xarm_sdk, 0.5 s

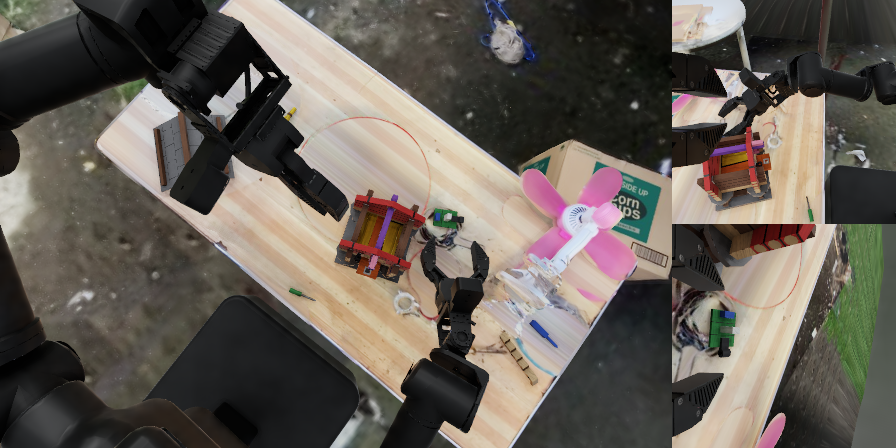R 604 -143 74, 75 43 -50, 52 -85 4, 86. L 435 72 435, 5 -65 -76, -8 76 -65, 28. Camera 342 -12 985, 14 11 -98, 62 -78 0
right.set_servo_cartesian([603.8, -143.2, 73.7, 175.5, -60.0, 35.3])
right.set_gripper_position(674)
left.set_servo_cartesian([434.8, 71.5, 434.5, -139.7, -0.8, -174.3])
left.set_gripper_position(217)

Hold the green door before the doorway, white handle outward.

right.set_servo_cartesian([613.7, -140.7, 50.9, 183.2, -60.0, 27.6])
right.set_gripper_position(683)
left.set_servo_cartesian([434.8, 71.5, 434.3, -139.7, -0.9, -174.4])
left.set_gripper_position(219)
